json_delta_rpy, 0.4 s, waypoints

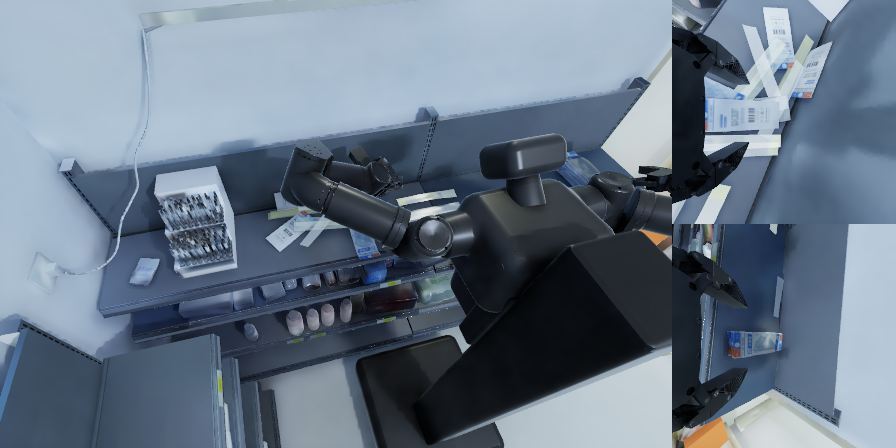R 249 -681 171, 83 0 -56, 5 -100 7, 103. L 413 245 76, 36 21 -91, 41 -91 -4, 102. Camera -367 512 1027, 59 -14 -80, -23 -97 0

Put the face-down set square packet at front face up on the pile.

{"right": {"position": {"x": -0.1, "y": 0.1, "z": 0.0}}, "left": {"position": {"x": -1.2, "y": -1.8, "z": -10.8}, "rotation": {"roll": -0.7, "pitch": -0.6, "yaw": 0.0}, "grip": 0.83}}
